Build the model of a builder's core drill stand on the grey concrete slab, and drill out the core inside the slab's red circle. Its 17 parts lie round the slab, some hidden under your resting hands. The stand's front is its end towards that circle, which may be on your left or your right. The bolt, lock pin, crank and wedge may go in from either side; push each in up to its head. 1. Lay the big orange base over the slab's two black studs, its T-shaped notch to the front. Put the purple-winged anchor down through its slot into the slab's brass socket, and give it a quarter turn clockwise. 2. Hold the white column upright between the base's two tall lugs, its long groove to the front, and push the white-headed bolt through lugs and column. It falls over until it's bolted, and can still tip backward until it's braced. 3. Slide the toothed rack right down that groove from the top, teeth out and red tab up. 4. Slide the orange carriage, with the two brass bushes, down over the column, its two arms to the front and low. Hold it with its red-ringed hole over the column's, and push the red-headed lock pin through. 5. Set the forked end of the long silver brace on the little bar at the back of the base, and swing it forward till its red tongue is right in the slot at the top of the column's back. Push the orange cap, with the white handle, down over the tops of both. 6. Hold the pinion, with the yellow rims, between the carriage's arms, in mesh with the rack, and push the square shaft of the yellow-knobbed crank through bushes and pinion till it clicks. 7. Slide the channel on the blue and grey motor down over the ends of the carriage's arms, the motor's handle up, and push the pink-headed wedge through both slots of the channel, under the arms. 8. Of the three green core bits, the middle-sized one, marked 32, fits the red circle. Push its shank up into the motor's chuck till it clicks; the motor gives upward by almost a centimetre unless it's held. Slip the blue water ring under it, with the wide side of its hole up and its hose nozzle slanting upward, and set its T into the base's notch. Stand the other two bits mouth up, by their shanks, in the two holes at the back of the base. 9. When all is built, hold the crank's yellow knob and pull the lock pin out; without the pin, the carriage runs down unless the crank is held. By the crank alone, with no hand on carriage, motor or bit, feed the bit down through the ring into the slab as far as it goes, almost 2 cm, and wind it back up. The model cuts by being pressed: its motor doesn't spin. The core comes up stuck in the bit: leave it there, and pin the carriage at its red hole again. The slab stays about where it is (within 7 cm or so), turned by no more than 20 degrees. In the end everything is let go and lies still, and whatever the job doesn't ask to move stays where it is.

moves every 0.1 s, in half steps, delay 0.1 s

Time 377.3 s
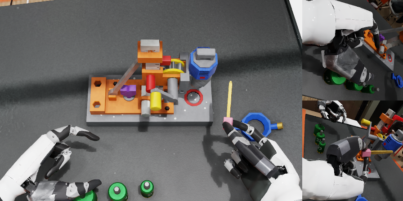C567 R528652308427489568530584545016e560638220 L479667298594533512511506401061e444628232

R439524474467482536490
R444524479470484532490
R452520484474486527490
R466514486481492520490
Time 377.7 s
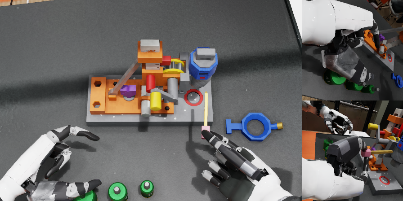C567 R522655308424488564515593534016e559639223 L479667298594533512511506401061e444628232

R469510488486494516490
R471508492488494515490
R470508494488494515490
R470506494488494515490
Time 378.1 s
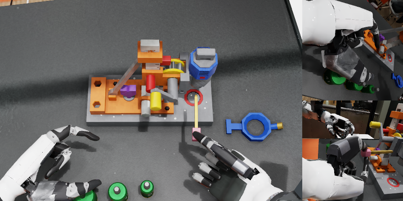C567 R519658309424489564510595529016e558640225 L479667298594533512511506401061e444628232

R470506494488494515490
R470506494488494513490
R473506493490494513490
R477502489493496511490
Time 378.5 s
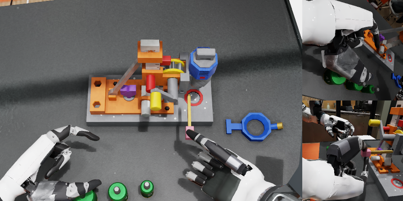C567 R517660310423489563506597523016e557641228 L479667298594533512511506401061e444628232

R481498488495496509490
R483494488497496508490
R483494488499496508490
R485494490499496508490
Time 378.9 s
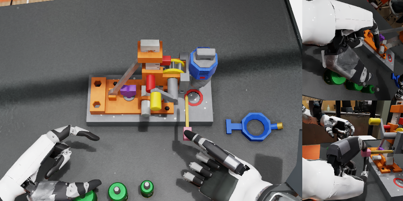C567 R517660310423489563505597522016e557641228 L479667298594533512511506401061e444628232

R485494490499496508490
R487496490497496506490
R489498493
R493500495
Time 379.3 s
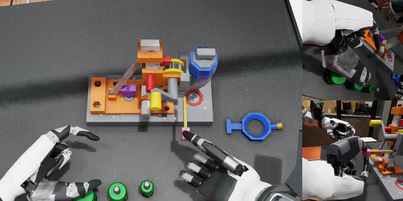C567 R516659309423487563502598522016e557641228 L479667298594533512511506401061e444628232

R496500498
hold
hold
hold
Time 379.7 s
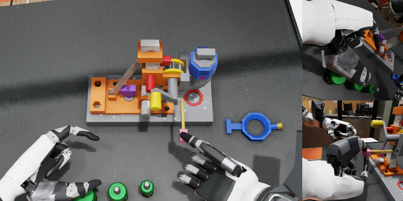C567 R515659309423488562502598522016e557641228 L479667298594533512511506401061e444628232

hold
R501500504
R501498508498502500490
R500498512
R502500514496502498490
R505500511
